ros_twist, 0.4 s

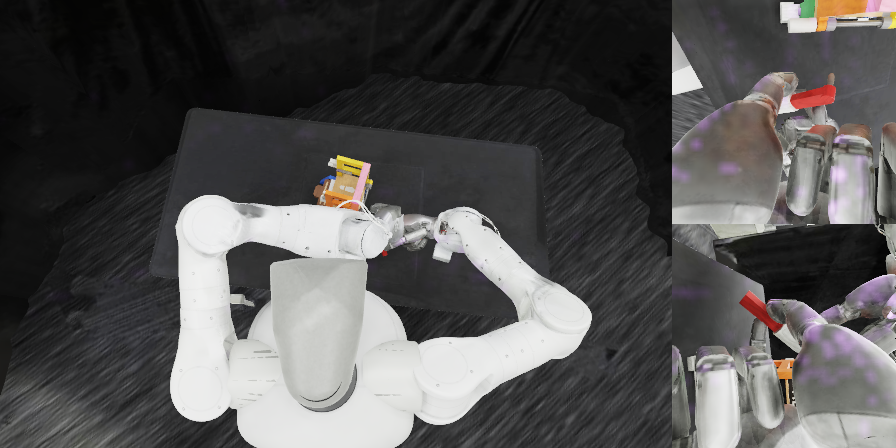R 328 -145 171, -57 80 -18, -58 -24 78, 10, tips -39 -86 194, -39 -102 194, -24 -78 98, -3 -82 92, 18 -87 80. L 373 -127 212, 43 22 -88, 45 -90 -1, 30, tips -45 73 197, -45 111 197, -25 75 101, -5 78 96, 15 80 86. Camera 42 -27 1288, 30 1 -96, 2 -100 -1

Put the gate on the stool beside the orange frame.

right_twist: {linear: {x: 0.000, y: 0.000, z: 0.000}, angular: {x: 0.00, y: 0.00, z: 0.00}}
right_gripper: {position: 0.000}
right_thumb: {thumb_x: 0.000, thumb_y: 0.000, thumb_z: 0.000}
right_index: {index_x: 0.000, index_y: 0.000, index_z: 0.000}
right_middle: {middle_x: 0.000, middle_y: 0.000, middle_z: 0.000}
right_ring: {ring_x: 0.000, ring_y: 0.000, ring_z: 0.000}
right_little: {little_x: 0.000, little_y: 0.000, little_z: 0.000}
left_twist: {linear: {x: -0.005, y: -0.003, z: 0.014}, angular: {x: 0.00, y: 0.00, z: 0.00}}
left_gripper: {position: 0.033}
left_thumb: {thumb_x: 0.000, thumb_y: 0.000, thumb_z: 0.000}
left_index: {index_x: 0.000, index_y: 0.000, index_z: 0.000}
left_middle: {middle_x: 0.000, middle_y: 0.000, middle_z: 0.000}
left_ring: {ring_x: 0.000, ring_y: 0.000, ring_z: 0.000}
left_little: {little_x: 0.000, little_y: 0.000, little_z: 0.000}
